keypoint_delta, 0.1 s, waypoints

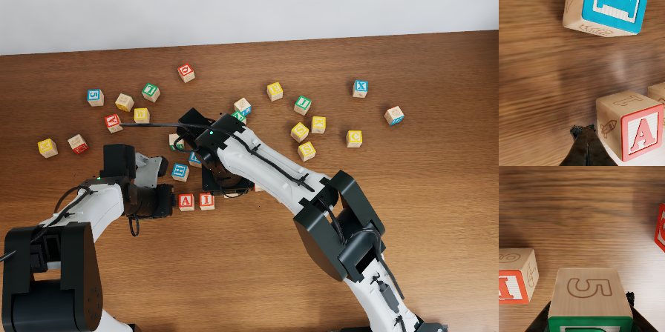R -53 858 289, 0 100 0, 100 0 6, 29. L -186 903 267, 39 90 20, 92 -39 -2, 0. Camera 924, -1 93 37, 100 1 0

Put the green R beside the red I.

R495503496512501499491501498 L500499500505498501505498502
